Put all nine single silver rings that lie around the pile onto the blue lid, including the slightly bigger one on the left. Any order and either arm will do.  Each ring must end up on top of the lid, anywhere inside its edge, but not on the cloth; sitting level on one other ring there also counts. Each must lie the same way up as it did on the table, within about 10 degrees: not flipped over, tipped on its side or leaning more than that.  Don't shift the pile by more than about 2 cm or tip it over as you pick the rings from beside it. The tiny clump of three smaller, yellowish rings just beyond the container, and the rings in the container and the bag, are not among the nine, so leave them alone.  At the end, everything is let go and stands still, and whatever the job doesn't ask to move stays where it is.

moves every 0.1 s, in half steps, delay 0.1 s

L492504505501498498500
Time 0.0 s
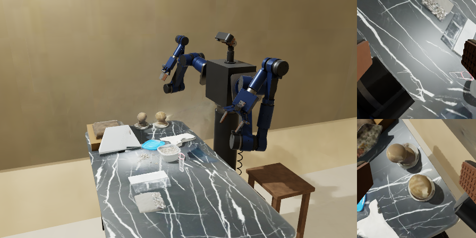C520 R468634819449583480522535591075 L554633575447583479426468559075

L481506512503494499500
L475518521503490492500
L463522527503486491500
L450532537505482485500
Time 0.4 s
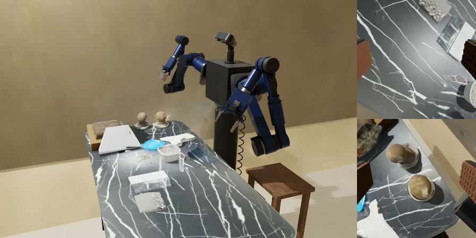C520 R468634819449583480522535591075 L548634578449583478422467553075

L437536545505478485500
L426544556507474481500
L410544565509472482500
L403544569509476482500
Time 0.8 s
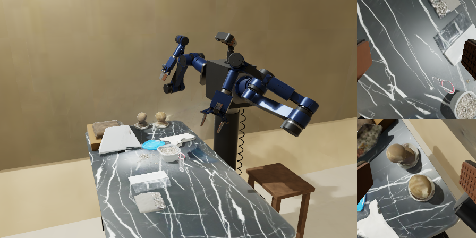C520 R468634819449583480522535591075 L533642590463589474410472532075

L400544570510476484500
L398542569511474487500
L398542571511472487500
L397542573513472488500
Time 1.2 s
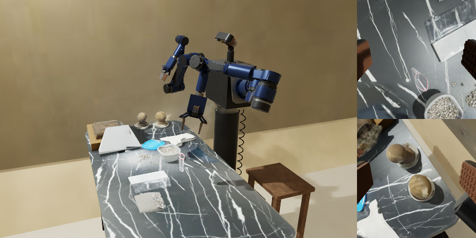C520 R468634819449583480522535591075 L511651605479595476402480509075

L398540571515472488500
L396540569514472490500
L396540571514472490500
L395540573515472493500
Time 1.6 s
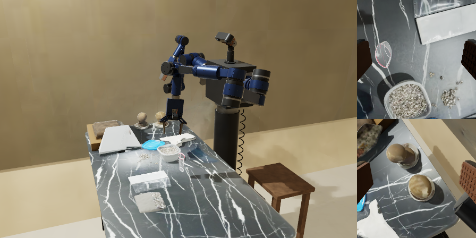C520 R468634819449583480522535591075 L489660620492598483402489485075

L396540571517472493500
L408532560515476495500
L422528550511478498500
L437522539509484499500
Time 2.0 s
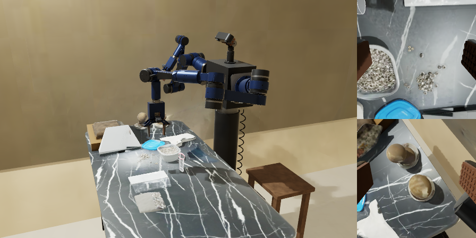C520 R468634819449583480522535591075 L469668635500600494406498465075

L449516530507488498500
L465508519504492499500
L477504511504496501500
L485500501
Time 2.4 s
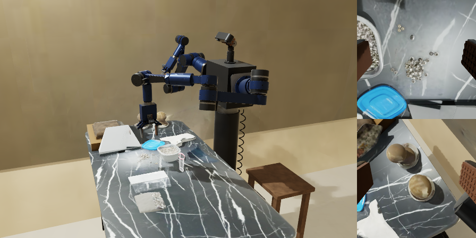C520 R468634819449583480522535591075 L461672641502600499410501457075

L491496495
L493496495
L493496495
L493496495
L494496494
L494496494
L495496496
L496496499
L497498497
L495498496
L495498496
L497496497
L497496497
L495498496
L495498496
L496498499
L496496499
L497496497
L495498496
L495498496
L497496497
L497498497
L495498496
L495496496
L497516501503498503486
